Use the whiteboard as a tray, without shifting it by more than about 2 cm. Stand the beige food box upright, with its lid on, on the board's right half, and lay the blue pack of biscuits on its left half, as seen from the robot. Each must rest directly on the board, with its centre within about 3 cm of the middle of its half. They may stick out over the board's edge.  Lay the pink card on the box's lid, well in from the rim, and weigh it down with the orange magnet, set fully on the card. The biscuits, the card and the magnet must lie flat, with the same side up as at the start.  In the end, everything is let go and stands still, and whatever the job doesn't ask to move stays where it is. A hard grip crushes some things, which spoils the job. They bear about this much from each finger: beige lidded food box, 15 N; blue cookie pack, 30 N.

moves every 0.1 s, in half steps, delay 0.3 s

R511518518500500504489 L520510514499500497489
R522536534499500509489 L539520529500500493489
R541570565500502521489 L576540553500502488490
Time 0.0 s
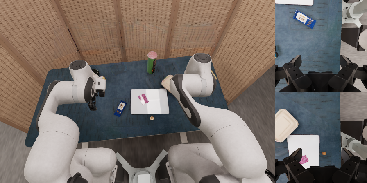C560 R566708361500600502503502400085e568625241 L437712352499600497506497400085e443624237

R559600590497502529500 L609560575498502483500
R569628609494502534500 L632574592496502479500
R576640620493502535500 L643582601494502478500
R577642630492502534500 L646586607492500477500
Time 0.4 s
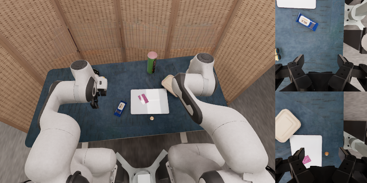C560 R569710365496600504503504400074e569623246 L442714356502600499505499400074e443623240

R576638636493502533500 L645586609492500477500
R574636640494500531500 L645584609492500477500
R575636642494500531500 L644582611494500478500
R576638641495500529500 L644582611495500476500
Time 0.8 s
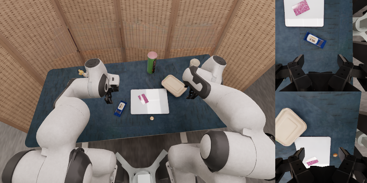C560 R580728379477597504500504400073e572618270 L461724369513599500503500400074e442618258

R578638637494498531500 L645582609495502476500
R576632629494498531500 L645582609498504476500
R576626625495498532500 L644584611498506476500
R561604607496498528500 L644584611498506476500
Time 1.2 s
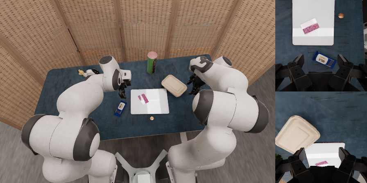C560 R590746397461592504498503400073e574622303 L481734383523597499503499400074e446618281

R544584588498498524500 L644584611498506476500
R522552561500498516500 L645584613501504475500
R506524538501498510500 L646586614501504475500
R496506523502498508500 L646586614502504473500
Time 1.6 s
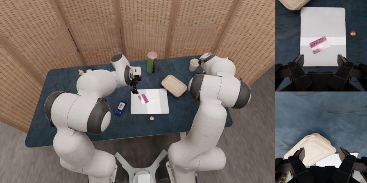C560 R601763412449586501497500400073e579637329 L501745397533594499502498400074e452624302

R490496513503498506500 L649586614502504473500
R492496509503498506500 L642582610503504474500
R494498506 L637580607502504476500
R496500502 L615566589503502479500
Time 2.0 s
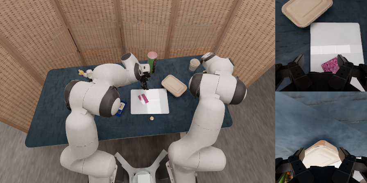C560 R604768417446584500497499400073e583645336 L520755412543590498500498400074e458635320

L595554576502502480500
R500504500 L563534550501502487500
R502506501 L538518531502502489500
R501506503 L523508516501502494500
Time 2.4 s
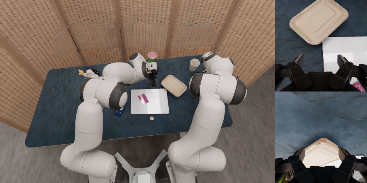C560 R603767418444583501498500400073e583645336 L536764423551586498499499400074e462649333

R501504503 L515502506
L513500501
L513502498
L511504497
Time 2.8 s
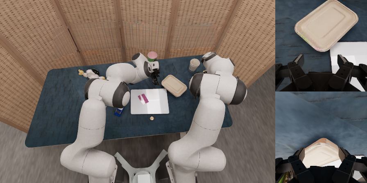C560 R603767418444583501498500400073e583645336 L542768430554584499499500400074e465657338

L508506498
L504506500
L502504501
hold
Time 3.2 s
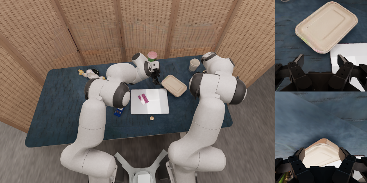C560 R603768418444583501498500400073e584646336 L543768429555583499498500400074e465657338

hold
hold
hold
hold
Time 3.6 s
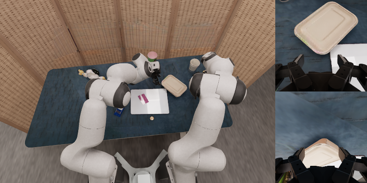C560 R603768418444583501498500400073e584646337 L544769429556583499498500400074e465658339

hold
R489520498 L507520500
R480542498 L516542500
R473564498 L525562501
R469580498 L535578504
R470578499 L534572508
R475568499 L532562512
R477548500 L531542514
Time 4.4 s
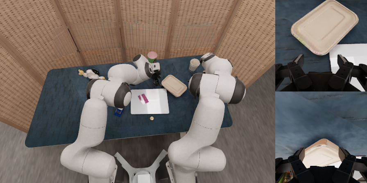C560 R600771418442582500498499400073e583647338 L546773428556583497497498400074e466661340

R476532502503502495500 L530526515
R476520502503502495500 L530514515
R474514501503500495500 L530508515
R480512498501500494500 L523506513
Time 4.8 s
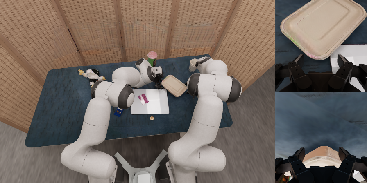C560 R596781418442581500498498400073e583651341 L550782428556583496497498400074e469668342

R486510496501500494500 L514504512
R493510496501502494500 L505504512503494502500
R496508495501502494500 L500504512503494502500
R499508495501502494500 L498504511502494501500
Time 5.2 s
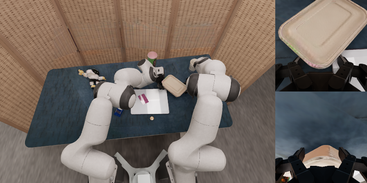C560 R593782419442581500499499400073e583652342 L554783428556583496495499400074e471670342

R497508494501502494500 L499504509502494501500
R497506494 L500504507
R494502494 L501502505
R495496497
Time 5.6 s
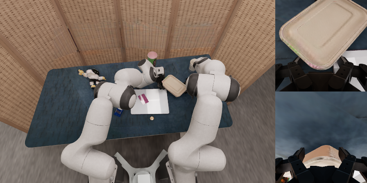C560 R593782419442582500499499400073e582652342 L554783429556583497496499400074e471671342

R498492499
R501490498
R503492499
R503496499
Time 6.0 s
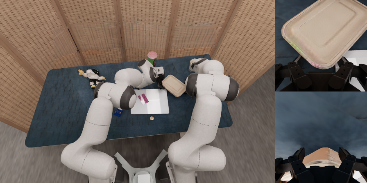C560 R592784418444583500498499400073e581652342 L554784430556583499498500400074e472671343

hold
R503502499
R503504499
R503502499
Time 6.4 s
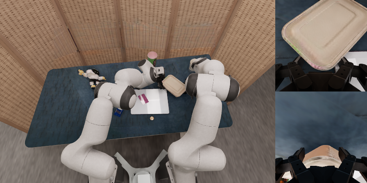C560 R592782418444583501498500400073e581651341 L554783429557582499499500400074e472671343

R503502499
hold
hold
hold
hold
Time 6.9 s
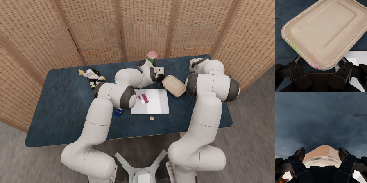C560 R592783418444583501498500400073e581651341 L554784429556583499498500400074e472671343

hold
R490502501 L510500499
R478504501 L521500500
R476502502 L523500500
R474498501 L522498499
R478488501 L516488500
R480476502 L512478500
R483452502 L508454498
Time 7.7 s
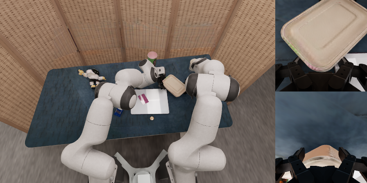C560 R591783418444583501498499400073e581650341 L556783429556583499498500400074e472672343

R484432500 L506432497
R484410495 L505408491
R485398489 L501392487
R484424484495498501500 L498418480
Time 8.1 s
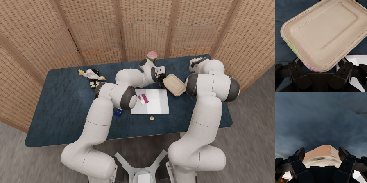C560 R591781419444583502498501400073e581649340 L557782431556583500499500400074e472672342

R479458481493498500500 L493454475495504504500
R476494477493496500500 L489488471495504504500
R477510475490496501500 L490504469495502504500
R480512479491496499500 L492504470495502504500
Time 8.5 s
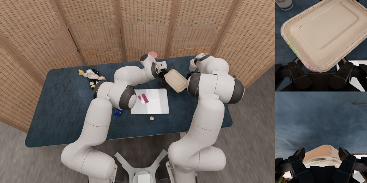C560 R593769421444583505496504400073e580644336 L558770433557582501499502400074e472667341

R482506487493496500500 L493498475
R483502490494496499500 L496494479
R483502493494494499500 L495492481
R483502493494494499500 L495492481
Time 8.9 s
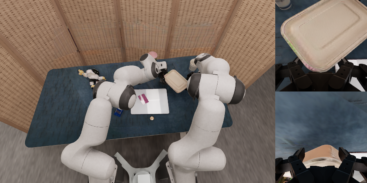C560 R592769419444583504496502400073e580643335 L558771432557582500499501400074e471666341

R485502494494496499500 L495490481
R487500495 L498488483
R490498497 L501488487
R494498499 L504490489
L508496491
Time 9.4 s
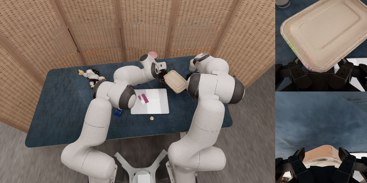C560 R591769418444583502497501400073e580643335 L557771431556583500498501400074e471666340

L509500492
R500498504 L508504493
R499498506 L507506495
R498498508 L507504495
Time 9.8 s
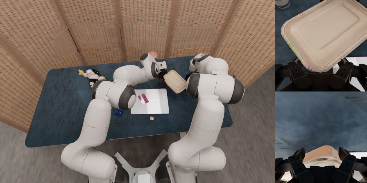C560 R590769417444583500498499400073e579643335 L556769430555584500498501400074e471663339

R498498508 L506504497
R499498506 L506504497
R500498507 L505504499
R501498505 L502504501
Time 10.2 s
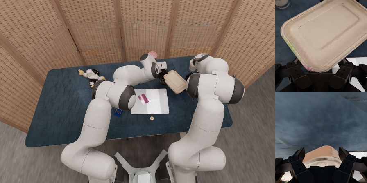C560 R590769417444583500498499400073e579643335 L556769430555584499498500400074e472663339

R503498506 L501504503
R503498506 L498504503
R503498506 L497504505
R503498506 L496504507
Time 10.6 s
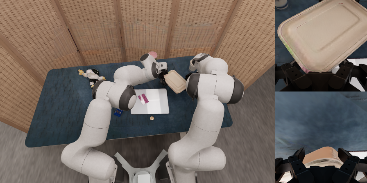C560 R589769417444583500499499400073e579643335 L557769429555583499498500400074e472663339

R503498506 L496502507
R504498505 L496502507
R504500505 L499500506
R503500502 L499498506
